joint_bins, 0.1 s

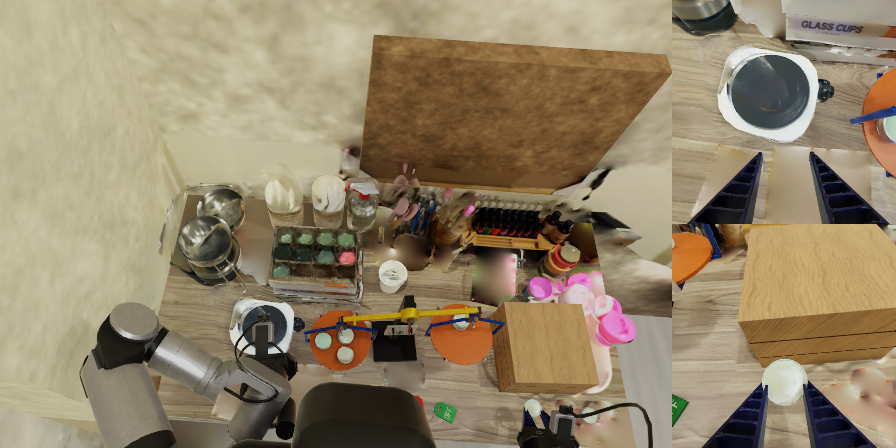R joints 35 -92 35 -113 84 40 72, 236 -453 101, 82 3 -56, 1 -100 -5, 32. L joints -76 54 -100 -140 25 91 -35, 311 154 132, 57 8 -82, 14 -99 0, 46. Camera 31 14 1301, 48 1 -88, 7 -100 2

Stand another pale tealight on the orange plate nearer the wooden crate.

132 111 126 121 136 134 139 52 128 128 128 128 128 128 128 113
